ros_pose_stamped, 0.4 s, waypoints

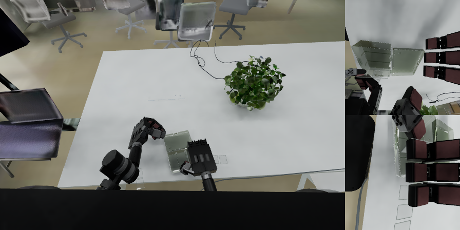R 423 -64 58, 38 84 -39, 76 -52 -38, 0, tips -16 95 158, -22 82 113, -25 101 90, -23 121 67. L 539 77 139, 61 -78 12, -45 -22 86, 59, tips -23 -99 157, -25 -155 168, -28 -181 147, -27 -199 118. Base. Camera 110 -2 933, 57 3 -82, 2 -100 -2
right_pose: {position: {x: 0.4232, y: -0.0636, z: 0.0585}, orientation: {x: -0.780, y: -0.295, z: -0.391, w: 0.389}}
right_gripper: {position: 0.0000}
right_thumb: {thumb_x: -0.0159, thumb_y: 0.0946, thumb_z: 0.1579}
right_index: {index_x: -0.0224, index_y: 0.0822, index_z: 0.1135}
right_middle: {middle_x: -0.0248, middle_y: 0.1012, middle_z: 0.0901}
right_ring: {ring_x: -0.0232, ring_y: 0.1214, ring_z: 0.0674}
left_pose: {position: {x: 0.5392, y: 0.0767, z: 0.1393}, orientation: {x: 0.661, y: 0.047, z: 0.415, w: 0.624}}
left_gripper: {position: 0.0594}
left_thumb: {thumb_x: -0.0229, thumb_y: -0.0985, thumb_z: 0.1567}
left_index: {index_x: -0.0246, index_y: -0.1549, index_z: 0.1680}
left_middle: {middle_x: -0.0282, middle_y: -0.1807, middle_z: 0.1467}
left_ring: {ring_x: -0.0273, ring_y: -0.1988, ring_z: 0.1184}
base: {forward: 0.0000, left: 0.0000, turn_left: 0.000}

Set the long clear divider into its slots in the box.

right_pose: {position: {x: 0.4229, y: -0.0640, z: 0.0542}, orientation: {x: -0.780, y: -0.295, z: -0.391, w: 0.389}}
right_thumb: {thumb_x: -0.0166, thumb_y: 0.0944, thumb_z: 0.1583}
right_index: {index_x: -0.0219, index_y: 0.0828, index_z: 0.1139}
right_middle: {middle_x: -0.0240, middle_y: 0.1012, middle_z: 0.0900}
right_ring: {ring_x: -0.0227, ring_y: 0.1214, ring_z: 0.0673}
left_pose: {position: {x: 0.5393, y: 0.0766, z: 0.1395}, orientation: {x: 0.661, y: 0.047, z: 0.415, w: 0.624}}
left_gripper: {position: 0.0589}
left_thumb: {thumb_x: -0.0233, thumb_y: -0.0987, thumb_z: 0.1560}
left_index: {index_x: -0.0248, index_y: -0.1545, index_z: 0.1677}
left_middle: {middle_x: -0.0280, middle_y: -0.1810, middle_z: 0.1470}
left_ring: {ring_x: -0.0270, ring_y: -0.1992, ring_z: 0.1187}
base: {forward: -0.0003, left: 0.0002, turn_left: 0.000}
